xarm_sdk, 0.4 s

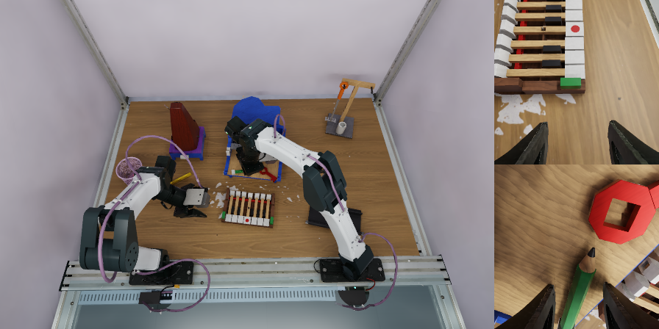R 342 23 78, 5 9 -99, -93 -35 -8, 34. L 189 169 87, -10 -70 -71, -99 14 1, 43. Camera -146 26 968, 50 0 -87, -1 -100 -1
right.set_servo_cartesian([342.3, 22.9, 77.9, -175.3, 3.9, -69.2])
right.set_gripper_position(322)
left.set_servo_cartesian([189.1, 169.2, 87.4, 179.1, -44.9, -97.1])
left.set_gripper_position(406)

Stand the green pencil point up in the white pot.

right.set_servo_cartesian([341.5, 22.5, 77.8, -174.6, 4.1, -69.1])
right.set_gripper_position(0)
left.set_servo_cartesian([189.1, 169.2, 87.4, 179.2, -44.9, -97.2])
left.set_gripper_position(413)
